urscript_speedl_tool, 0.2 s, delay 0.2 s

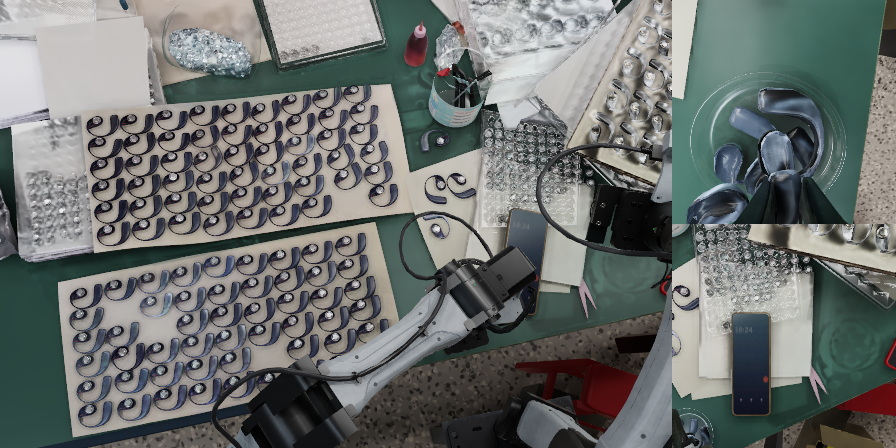R 370 740 252, 9 88 46, 98 0 -18, 98. L 181 989 162, 10 99 4, 25 2 -97, 13. Camera 1049, 0 95 31, 100 0 0

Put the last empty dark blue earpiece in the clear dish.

speedl(in_tool([0.000, 0.000, 0.000, 0.00, 0.00, 0.00]), a=5) # right
rq_move(0) # right
speedl(in_tool([-0.003, -0.008, -0.002, 0.00, -0.02, -0.02]), a=5) # left
rq_move(255) # left
